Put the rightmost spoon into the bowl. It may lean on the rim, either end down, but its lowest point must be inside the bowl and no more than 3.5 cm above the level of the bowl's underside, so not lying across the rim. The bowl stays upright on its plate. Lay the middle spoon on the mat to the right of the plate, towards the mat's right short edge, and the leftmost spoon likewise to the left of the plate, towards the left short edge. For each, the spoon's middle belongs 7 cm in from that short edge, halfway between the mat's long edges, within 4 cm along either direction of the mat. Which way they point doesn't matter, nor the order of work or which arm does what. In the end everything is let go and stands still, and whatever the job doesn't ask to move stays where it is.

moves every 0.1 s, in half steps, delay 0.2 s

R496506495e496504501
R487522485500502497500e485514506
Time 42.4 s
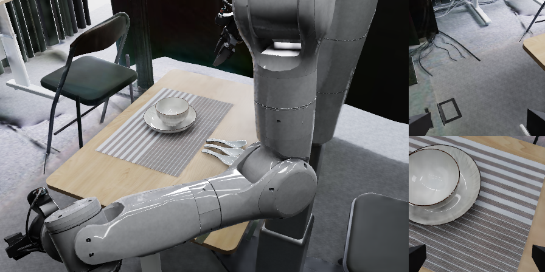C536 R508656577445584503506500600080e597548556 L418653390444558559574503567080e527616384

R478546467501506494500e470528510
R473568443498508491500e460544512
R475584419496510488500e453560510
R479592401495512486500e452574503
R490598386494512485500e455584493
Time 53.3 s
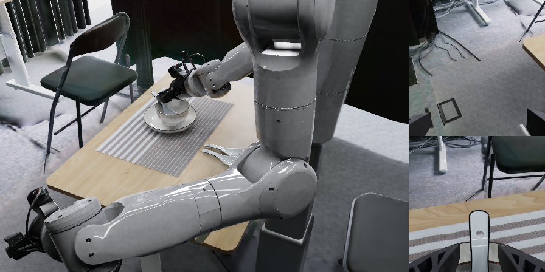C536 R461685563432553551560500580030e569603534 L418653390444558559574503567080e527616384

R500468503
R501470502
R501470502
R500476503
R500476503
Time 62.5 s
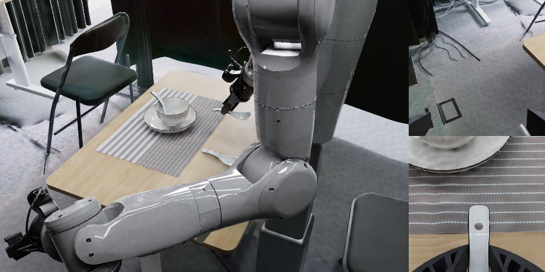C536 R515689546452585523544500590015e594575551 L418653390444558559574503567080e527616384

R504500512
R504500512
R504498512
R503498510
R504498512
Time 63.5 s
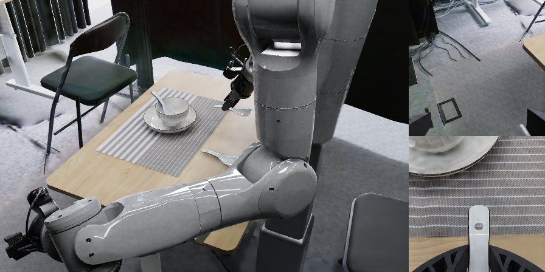C536 R516689550452585524544500590015e595573552 L418653390444558559574503567080e527616384

hold
R496502508e499502498
R483504520502500503490e496510498
R461506539506498505490e489520496
R441508558508494507490e482530493
R429508575509494508490e476538491
R425510587512496509490e469542488
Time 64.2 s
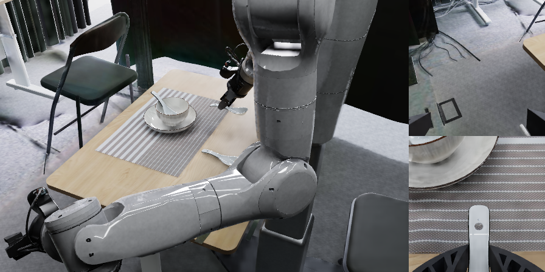C536 R511690556450583525543499590015e593576551 L418653390444558559574503567080e527616384

R425510590510498507490e460546487
R428512591508498504490e454546484
R432512590505500504490e447546482
R442514583503502500490e441542481
R452516573500504497490e437538482
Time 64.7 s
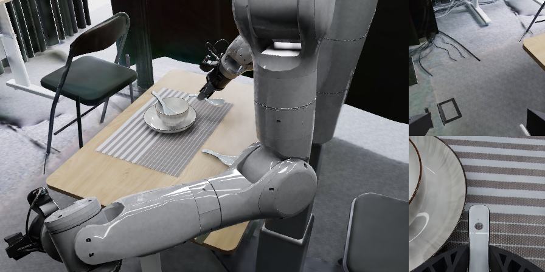C536 R493693577445579528539494592015e584586548 L418653390444558559574503567080e527616384

R458518558496504495490e434532482
R468520541492504496490e436526480
R476520528491506494490e440520482
R483520517491506494490e445516483
R485516506491504494490e454510484
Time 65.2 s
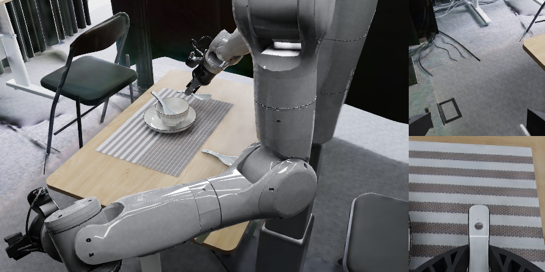C536 R483698591448581526540496591015e569595543 L418653390444558559574503567080e527616384

R492514503492502496490e464506489
R493506500e478504494
Re490502497
hold
hold
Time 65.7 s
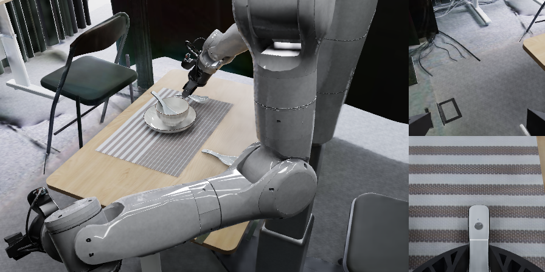C536 R481702592452585522542500591015e560597540 L418653390444558559574503567080e527616384

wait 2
R498508501
R498516501
R500516500
R502512499
R500512500
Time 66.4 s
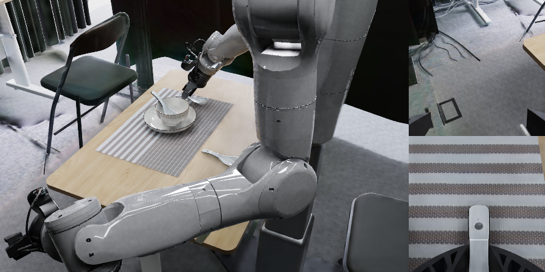C536 R480704592452585523542500591015e558597539 L418653390444558559574503567080e527616384

R499510498
R499508498
R500504500499500498517
R498502501499500498517
R498500501500500500513
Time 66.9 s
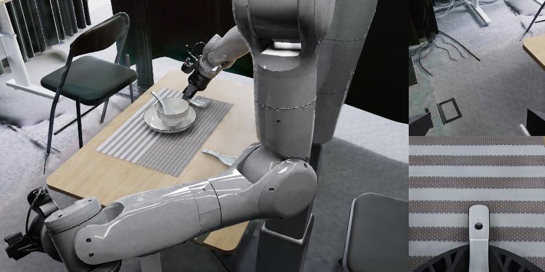C536 R481706592452585522542500591016e554598538 L418653390444558559574503567080e527616384

hold
hold
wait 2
R502488499
R502476499
R501470502
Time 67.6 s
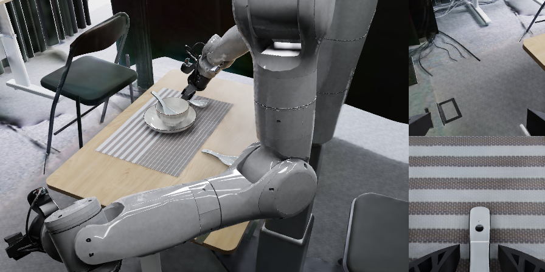C536 R480706592452585522542500591029e554598538 L418653390444558559574503567080e527616384

R498470501
R498482501
R500492500
hold
hold
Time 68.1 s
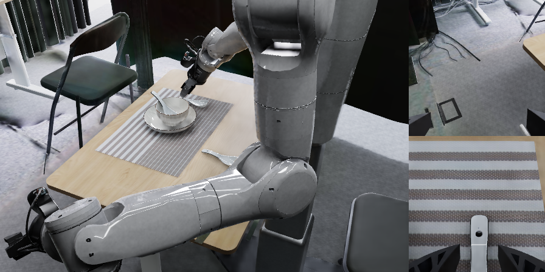C536 R480700592452585522542500591029e561596541 L418653390444558559574503567080e527616384

hold
hold
R498498501e501500502
R497490502504500502500e511496504
R491476504509498506500e523492511
R492466499510498507500e533488515
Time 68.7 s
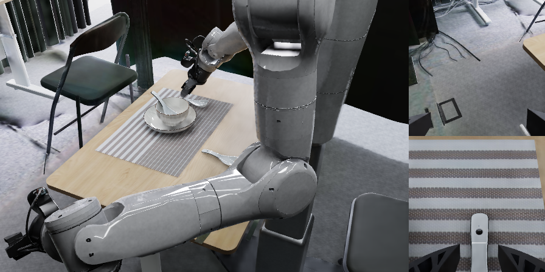C536 R480700592452585523542500591029e562596541 L418653390444558559574503567080e527616384

R492458493510498507500e543484518
R494454482510496507500e547478520
R497452470509496508500e550472520
R506452454508496507500e553468521
R513456440506496505500e553464521
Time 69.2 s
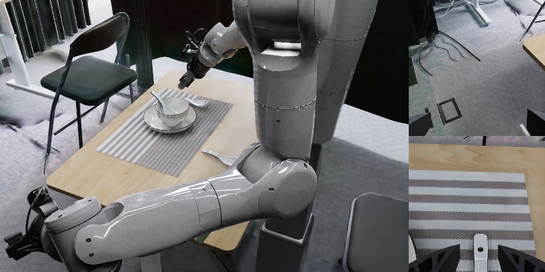C536 R478690591446579530542494590029e571592545 L418653390444558559574503567080e527616384

R519460429502496503500e549460519
R529466424e543460518
R535470422497496500500e539460516
R537476425496496498500e534462512
R535482437496498498500e526468511
